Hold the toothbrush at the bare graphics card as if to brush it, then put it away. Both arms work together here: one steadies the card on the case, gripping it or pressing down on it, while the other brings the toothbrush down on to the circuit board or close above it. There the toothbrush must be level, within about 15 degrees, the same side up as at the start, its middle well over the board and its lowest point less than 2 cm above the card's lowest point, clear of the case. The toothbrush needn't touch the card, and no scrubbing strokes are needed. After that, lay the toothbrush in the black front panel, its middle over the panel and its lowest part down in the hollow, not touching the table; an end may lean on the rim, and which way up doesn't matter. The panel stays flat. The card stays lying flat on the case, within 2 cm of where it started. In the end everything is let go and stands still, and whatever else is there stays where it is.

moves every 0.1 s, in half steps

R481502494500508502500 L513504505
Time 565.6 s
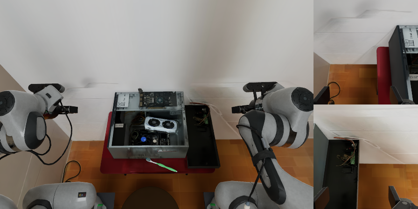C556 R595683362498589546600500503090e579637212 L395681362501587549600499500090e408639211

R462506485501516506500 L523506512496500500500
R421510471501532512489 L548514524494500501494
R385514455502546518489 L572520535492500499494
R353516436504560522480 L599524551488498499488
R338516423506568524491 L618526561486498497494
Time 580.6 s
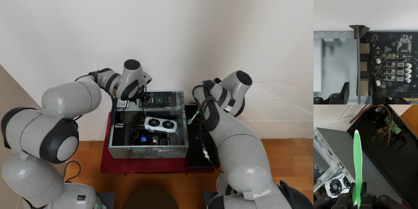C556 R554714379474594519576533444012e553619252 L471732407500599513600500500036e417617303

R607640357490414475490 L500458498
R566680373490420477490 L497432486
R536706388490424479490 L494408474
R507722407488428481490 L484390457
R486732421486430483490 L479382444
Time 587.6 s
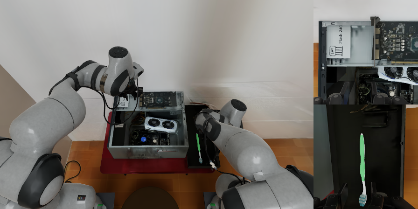C556 R564749355482598501598518499039e560615258 L463703394500599514600500500036e415611277

done
